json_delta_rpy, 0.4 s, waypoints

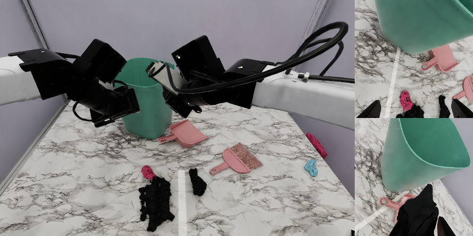R 363 6 274, 72 41 -55, 68 -55 48, 36. L 335 149 228, 57 -20 -80, 15 -93 34, 78. Camera -90 -1 568, 77 -1 -64, 0 -100 1

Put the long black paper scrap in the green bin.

{"right": {"position": {"x": 41.5, "y": 16.5, "z": 94.9}, "rotation": {"roll": 4.6, "pitch": -16.0, "yaw": 7.2}, "grip": 0.00}, "left": {"position": {"x": -19.4, "y": -13.4, "z": -43.1}, "rotation": {"roll": 1.1, "pitch": 5.5, "yaw": 8.2}, "grip": 0.84}}
